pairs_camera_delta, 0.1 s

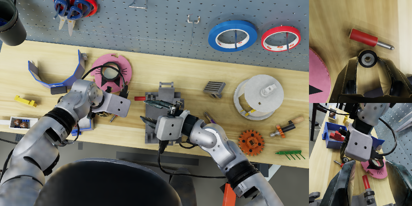R -20 18 676, -89 -30 35, 22 -94 -25, 37. L -136 19 814, 16 27 95, -28 93 -22, 23. Camera 811, 0 -23 -97

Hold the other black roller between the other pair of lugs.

R: rotation rx=+0.0 ry=+0.1 rz=+0.0 grip=+1 | L: position x=+0 y=-3 z=-17 rotation rx=-0.7 ry=+0.9 rz=-2.1 grip=-6
